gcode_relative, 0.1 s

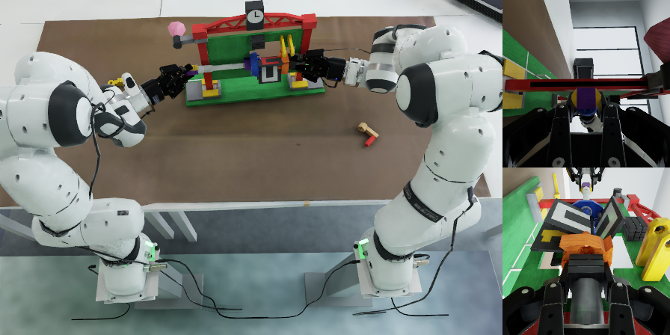R 556 -130 165, 23 97 0, 1 0 100, 37. L 524 211 167, 59 -81 -1, -1 -2 100, 34. Camera -249 16 1089, 42 0 -91, -2 -100 -1

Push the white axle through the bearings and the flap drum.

T1 G91 G1 X0.0 Y0.0 Z0.0 A0.0 B0.0 C0.0 S0.0
T2 G91 G1 X0.0 Y-2.6 Z0.0 A0.0 B0.0 C0.0 S0.0
